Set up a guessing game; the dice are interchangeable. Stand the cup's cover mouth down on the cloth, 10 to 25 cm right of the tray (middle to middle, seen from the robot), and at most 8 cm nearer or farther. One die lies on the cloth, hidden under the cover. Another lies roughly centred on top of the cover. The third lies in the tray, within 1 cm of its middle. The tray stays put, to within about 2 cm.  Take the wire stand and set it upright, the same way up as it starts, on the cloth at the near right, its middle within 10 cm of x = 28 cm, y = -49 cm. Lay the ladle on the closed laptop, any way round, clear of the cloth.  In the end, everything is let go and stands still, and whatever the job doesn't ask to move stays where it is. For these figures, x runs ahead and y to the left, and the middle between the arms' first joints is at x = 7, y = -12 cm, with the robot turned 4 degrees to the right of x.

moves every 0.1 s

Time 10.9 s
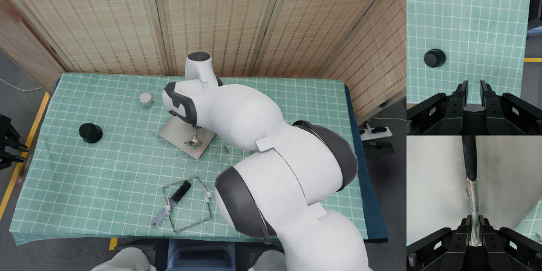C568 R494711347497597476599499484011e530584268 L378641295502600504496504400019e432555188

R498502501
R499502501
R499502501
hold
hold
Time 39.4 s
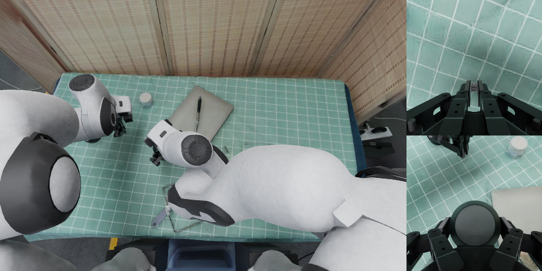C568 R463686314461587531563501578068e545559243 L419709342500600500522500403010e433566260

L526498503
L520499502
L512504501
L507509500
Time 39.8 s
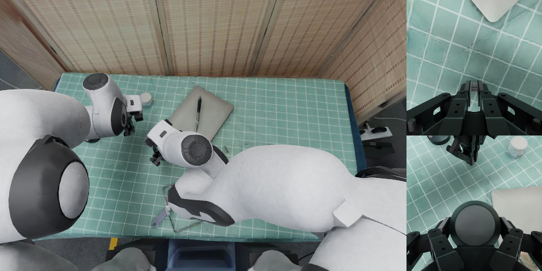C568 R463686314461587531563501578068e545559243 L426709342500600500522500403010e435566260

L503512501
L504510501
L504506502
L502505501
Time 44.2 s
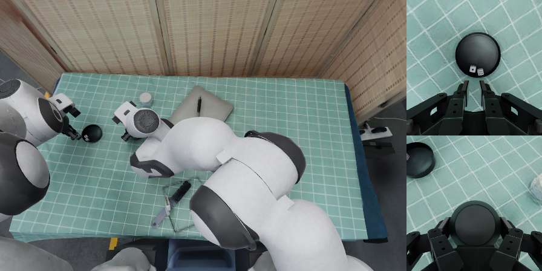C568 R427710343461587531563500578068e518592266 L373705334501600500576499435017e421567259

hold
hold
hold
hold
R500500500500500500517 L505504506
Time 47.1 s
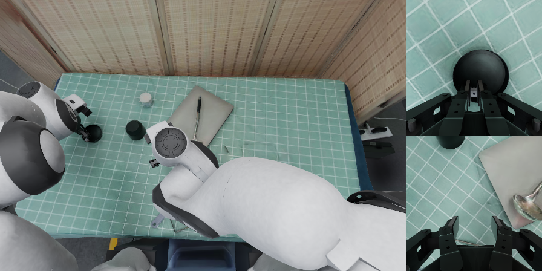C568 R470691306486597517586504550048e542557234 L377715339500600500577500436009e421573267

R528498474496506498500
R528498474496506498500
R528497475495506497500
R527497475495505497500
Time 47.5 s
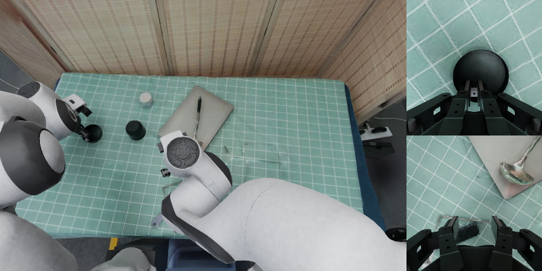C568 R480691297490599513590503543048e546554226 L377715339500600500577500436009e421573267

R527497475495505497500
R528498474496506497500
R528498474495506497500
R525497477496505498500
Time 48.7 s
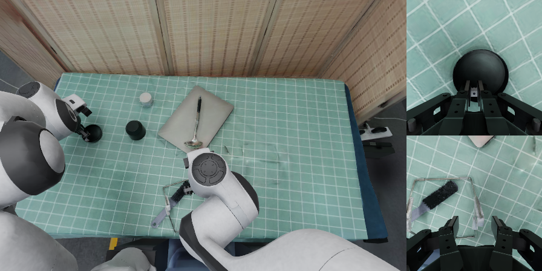C568 R501689278499600502596500527048e558551208 L377715339500600500577500436009e421573267

R507500493498501499500
R507500493
R506499493499501499500
R506499493
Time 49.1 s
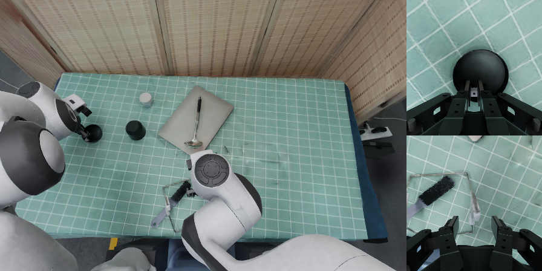C568 R504688276500600501597499526048e560551206 L377715339500600500577500436009e421573267

R503500495
R502501497
R501501498
hold
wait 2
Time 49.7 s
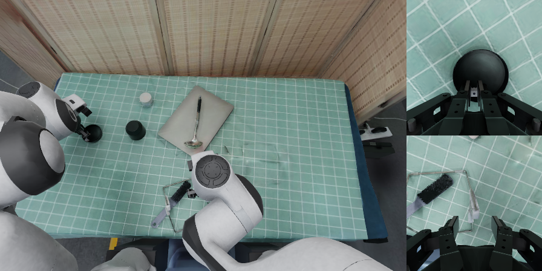C568 R504688275501600500597499525048e560551205 L377715339500600500577500436009e421573267

hold
hold
hold
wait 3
R498509500 L501491501
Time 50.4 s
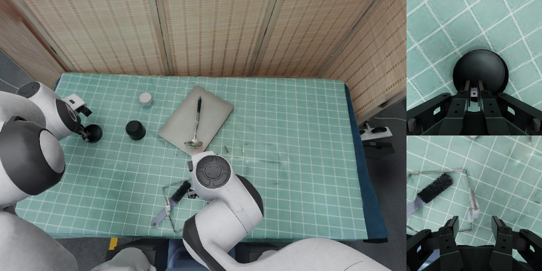C568 R504689275500600500597499526048e560551206 L377715339500600500577500436009e421573266

R496518499499501501500 L502483503
R497529499 L509474503
R498532500 L513473501
R499525501501500500460 L523480500
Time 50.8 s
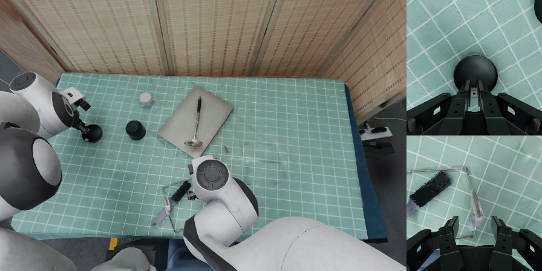C568 R504698274499600499597501525048e554551214 L380706340500600500577500436009e424568262

R499518501501500499460 L528487501
R500507501500500499460 L532492502
R500502501500500500465 L531492503
R499499502500500500474 L529490503
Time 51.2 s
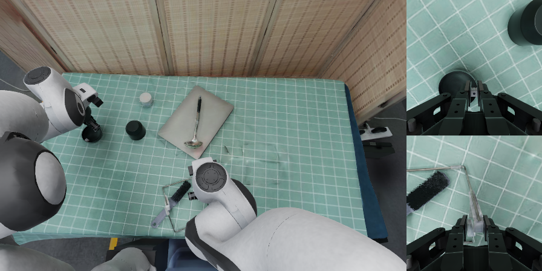C568 R504703275500600500597500525022e551552219 L394700341500600500577500436009e429564257

R499499501500500500478 L530490502
R500500500500500500478 L531491503
R500500500500500500478 L531491503
L530491502
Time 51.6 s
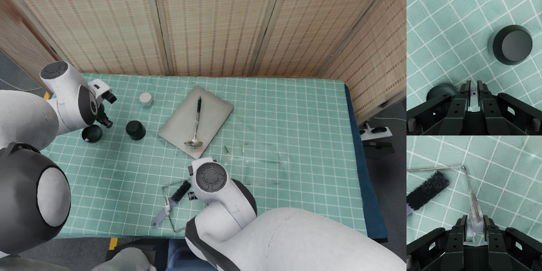C568 R504703275500600500597500525022e551552219 L406697342500600500577500436009e432562254

L530491502
R500491501 L531493503
R500483501 L532495503
R500473500 L528498503
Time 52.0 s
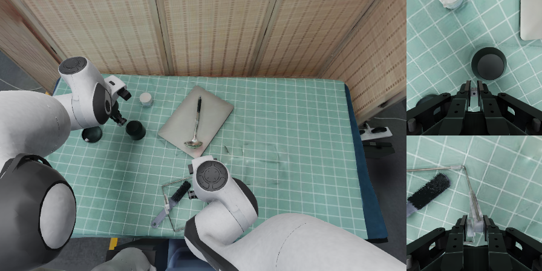C568 R504698275500600500597500525022e554552215 L421694343500600500577500436009e436560251

R499472498 L522499502
R500476499 L516500502
R500483499 L512500502
R500489500 L511503502
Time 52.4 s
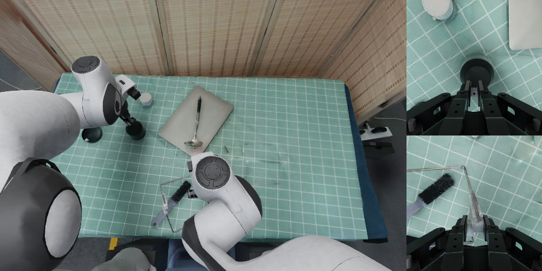C568 R504689275500600500597500525022e560551205 L428694344500600500577500436009e438560251

R499491499 L508505502
R500491500 L508507502
R500492500 L507506503
R500494500 L505504502
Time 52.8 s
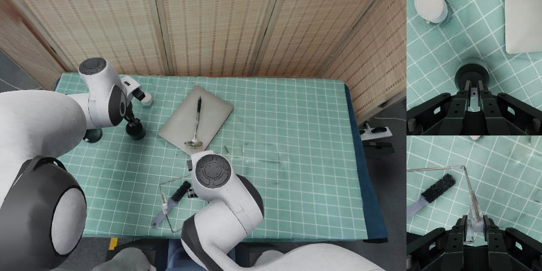C568 R504686275500600500597500525022e562551203 L430696344500600499577500436009e438561252

R499497499 L502505502
L500507502
L500509502
L501507502
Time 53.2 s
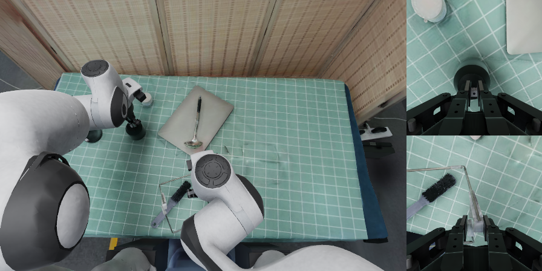C568 R503686275500600500597500525022e562551202 L431698344500600499577500436009e439562253

L501503502
L501501502
hold
hold
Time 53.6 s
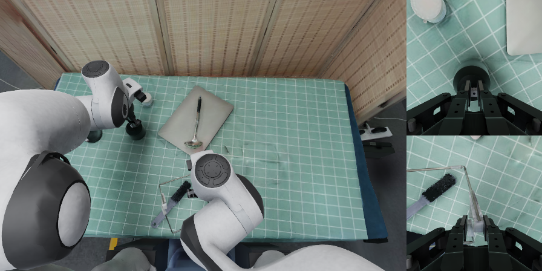C568 R503685275500600500597500525022e562551202 L431698344500600500577500436009e439562254

hold
hold
hold
hold
R508501504500497500490 L500500500500500500514
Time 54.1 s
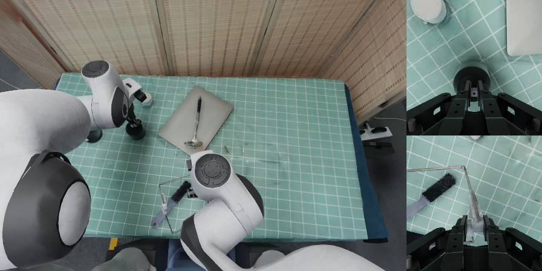C568 R503685275500600500597500525022e562551202 L431699344500600500577500436009e439562254

R517502508500493500490 L500500500500500500508
R528502513500490500490 L500500500500500500507
R532502514501489500490
R533502514501488500490 L499490500
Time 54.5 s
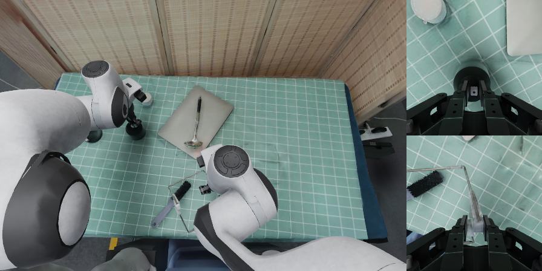C568 R514686279500600499592501539022e564551202 L431698345500600500577500436017e439562254

R533503513501488500490 L499481500
R533503512500488500490 L488478495
R533502512500489500490 L476483491499498500500
R534502511501489500490 L466496489500497500500
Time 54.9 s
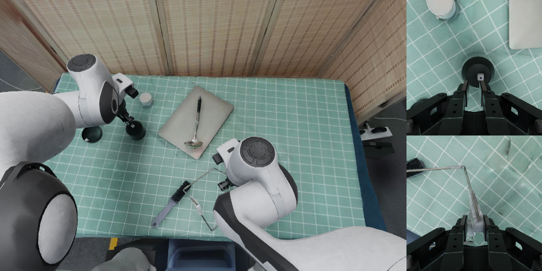C568 R528687284500600499584501554022e567552202 L424691343501600500578499438017e436559249

R534502510501489499490 L467501490500498500500
R534503508501489500490 L469505491500498500500
R534502508500489500490 L469506492500498500500
R535502507500490500490 L468508492500498500500
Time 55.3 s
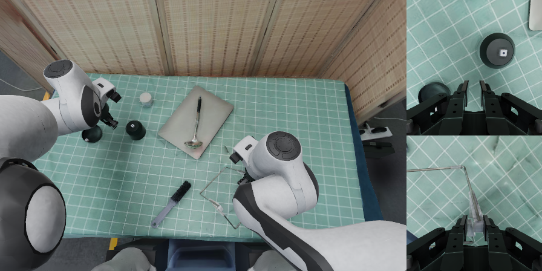C568 R540688288500600499575501566022e569552201 L412693340501600500580499440017e434559249

R535502506500490499490 L469509491500497500500
R534502504501489500490 L470508492
R535502503501489500490 L469508492500498500500
R535502501501490500490 L469508492500497500500
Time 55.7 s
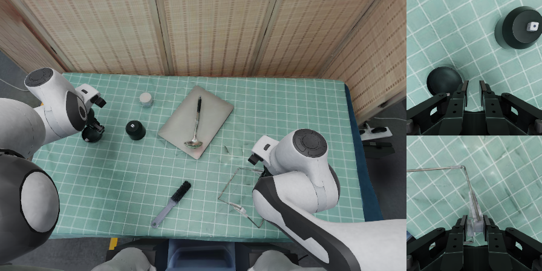C568 R556689289500600500563500578022e571552200 L397697336501600500583499444017e430561251

R535502501500490500490 L468509492500497500500
R534502501500489500490 L469508493500498500500
R535502500500489500490 L468508493500498500500
R535503499500489499490 L468508493500497500500
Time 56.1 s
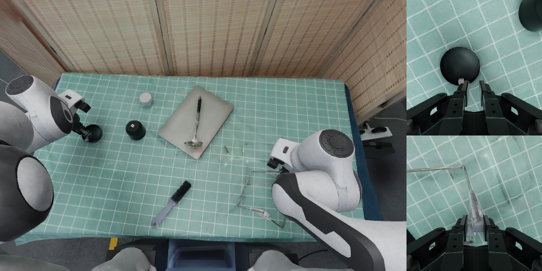C568 R570689289500600499550501587022e574553199 L383700333501600500585499447017e426563254

R535503498500488499490 L469508492
R536503497501488500490 L479511495500499500500
R535502497501489500490 L489514498
R533506496500489500490 L498510501
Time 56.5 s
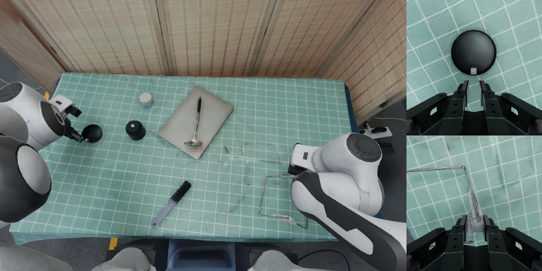C568 R584690288500600500535500594022e575553199 L376705331501600500586499449017e423565257

R527508498500490499490 L500503501
R519508499500493499490 L499497500
R509511500501497500490 L500498499
R502514500
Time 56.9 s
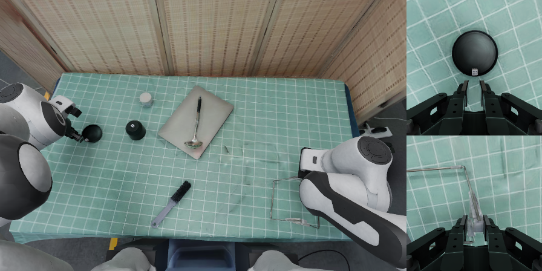C568 R591694287500600500527500596022e576553203 L375705331501600500586500449017e423566258

R500516500
R500512501
R501508501
R501505500
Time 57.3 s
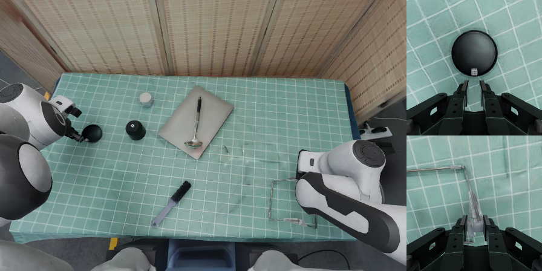C568 R591698287500600500527500596022e575552210 L375705331501600500586499449017e423566258

R500506500
R499507501
R500509500
R499508500
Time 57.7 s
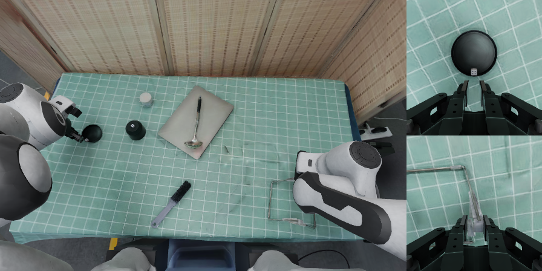C568 R591701287500600500527500596022e575552214 L375705331501600500586499449017e423566258

R500504500
hold
hold
hold
hold
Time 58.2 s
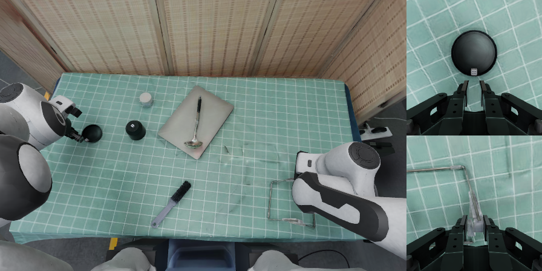C568 R591702287500600500527500596022e574552215 L375705331501600500586499449017e423566258

hold
hold
R500500500500500500524 L504504506
R500500500500500500524 L507509512
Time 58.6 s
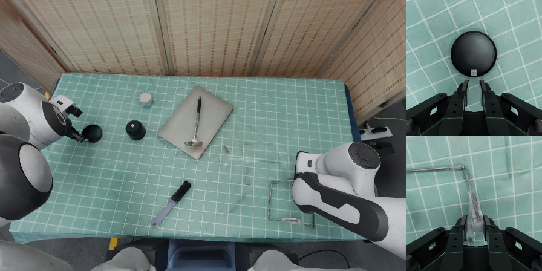C568 R591702287500600500527500596022e574552215 L376705331501600500586499449017e423566258

R500500500500500500524 L509514519
R500500500500500500515 L509517521
R500494500500500500506 L505515514
R500487500 L502514506
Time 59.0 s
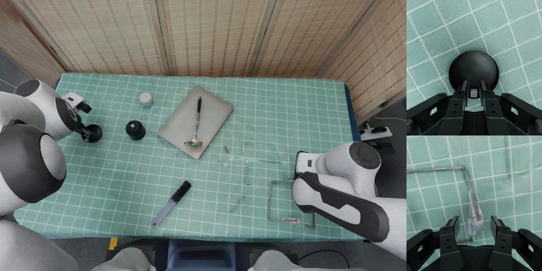C568 R591701287499600500527500596046e575552213 L380712338500600499586499449017e424571265

R500477502 L499512501
R501475503 L500511502
R501483502 L500508503
R501490504 L499504501
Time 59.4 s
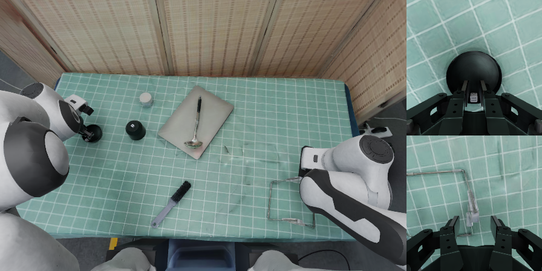C568 R591693288499600501527500596046e576553203 L380715338500600499586499449017e423572267

R500492507 L498501498
R500490510 L499500498
R499492508 L500500498
R500495505 L500501499
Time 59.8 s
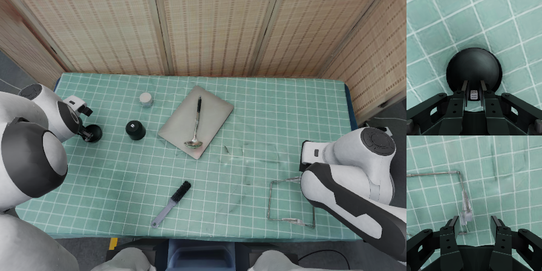C568 R591690292500600501527500596046e576553203 L379715337500600499586499449017e423572266

R500496504499500499539 L499501498
R500496506499500499539 L498501498
R499496507499500500536 L499500497
R500497506500500500527 L499500498
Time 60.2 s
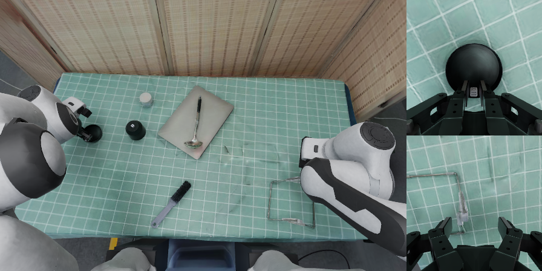C568 R590688294500600500527500596072e576553204 L378715335500600499586499449017e422572266

R501499503500500500518
R501500500500500500509
L500501501501500500483
L500501501501500500483
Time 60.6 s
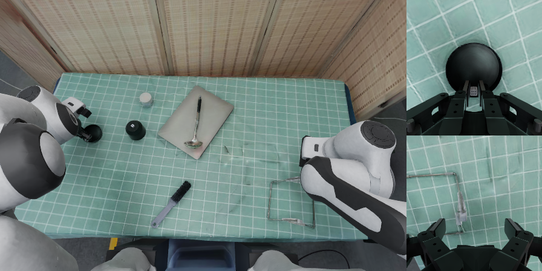C568 R590688295500600500527500596085e576553204 L378715335500600500586499449013e422572265

L500501500501500500487
L500501500500500500491
L500501500500500500491
L501501500500500500491
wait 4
L503500504
L505499509
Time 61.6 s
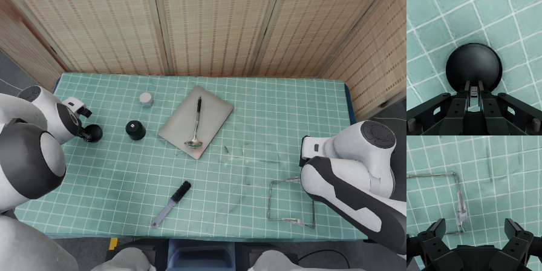C568 R590688295500600500527500596085e576553204 L378715335500600500586500449010e423572265

L507499512
L505499511
L503498508
L502498507
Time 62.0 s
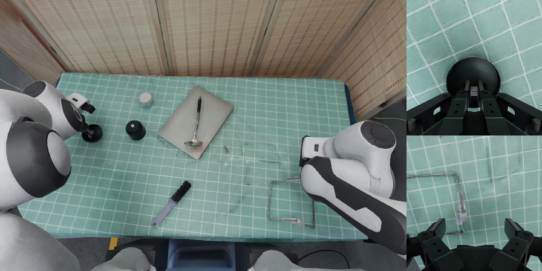C568 R590688295500600500527500596085e576553204 L381714340500600500586500449010e424572267

L502499506
L501500504
L501501504
L502502506
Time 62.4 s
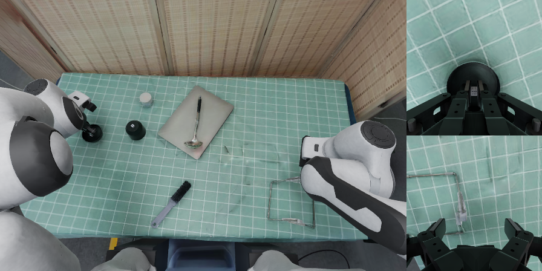C568 R590688295500600500527500596085e576553204 L382715342500600500586500449010e424573267

L501502505
L500501502
hold
hold
hold
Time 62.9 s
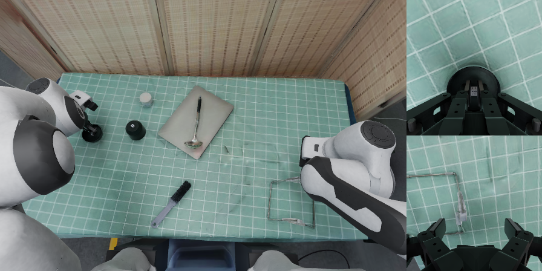C568 R590688295500600500527500596085e576553204 L383715343500600500586500449010e424574268

L499499500500500500515
L499499500500500500515
L500500500500500500514
L500500500500500500506
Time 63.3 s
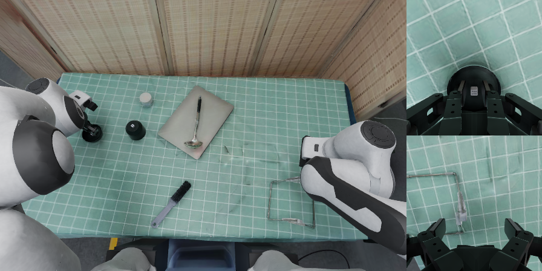C568 R590688295500600500527500596085e576553204 L383715342500600500586500449024e424573268

L500493500
L500486501
L500475500
L500470499
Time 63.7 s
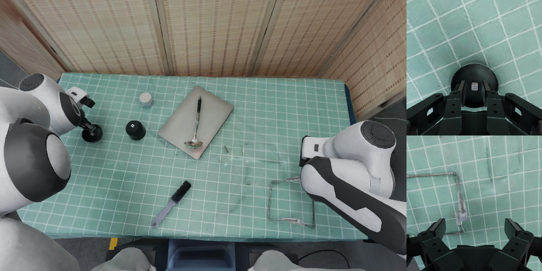C568 R590688295500600500527500596085e576553204 L383710343500600501586500449024e425571265

L500460499
L500454499
L500453499499500500540
L500457498499500500540
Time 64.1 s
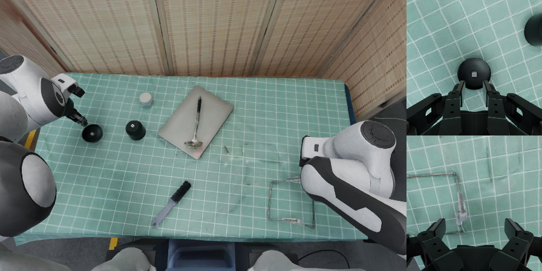C568 R590688295500600500527500596085e576553204 L383689343500600500586500449031e427563254

L500471500500500500540
L500480500500500500540
L500494500499500501540
L500498500499500501533
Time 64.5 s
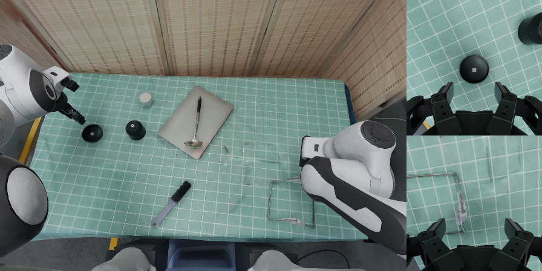C568 R590688295500600500527500596085e576553204 L383682342500600500586500449064e427560250

L501500501500500500525
L499500500500500500517
L499500500500500500509
hold
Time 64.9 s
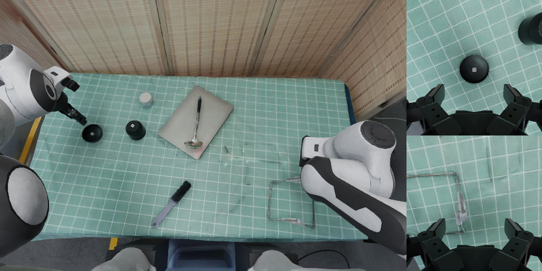C568 R590688295500600500527500596085e576553204 L383682342500600500586500449085e427560250

hold
hold
hold
hold
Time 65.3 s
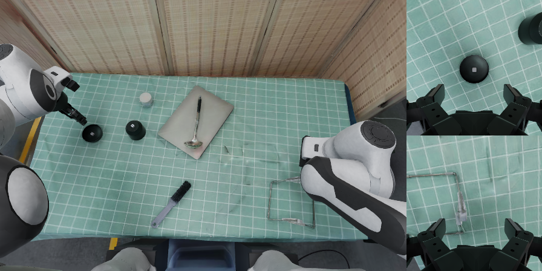C568 R590688295500600500527500596085e576553204 L383682342500600500586500449085e427560250

hold
hold
hold
hold
